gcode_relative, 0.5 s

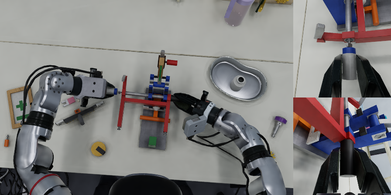R 326 -69 76, 46 86 -24, 52 -4 85, 18. L 337 114 82, 13 -75 -65, -96 7 -27, 18. Camera 68 2 925, 29 1 -96, 5 -100 0

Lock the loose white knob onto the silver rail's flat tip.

T1 G91 G1 X0.0 Y0.3 Z0.0 A0.0 B0.0 C0.0 S12.5
T2 G91 G1 X0.5 Y-4.9 Z-0.2 A0.0 B0.0 C0.0 S10.7
